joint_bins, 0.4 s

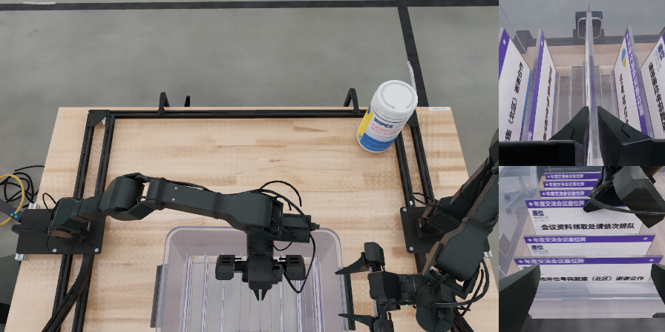R joints 58 72 40 -12 48 36, -189 -179 188, 2 88 -48, 100 -2 0, 79. L joints -8 136 123 -68 43 81, -182 -10 133, -69 -1 -72, 2 100 -3, 4. Camera -312 16 1037, 44 0 -90, -1 -100 0

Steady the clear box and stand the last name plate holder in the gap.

128 128 128 128 128 128 254 128 134 131 126 128 128 0
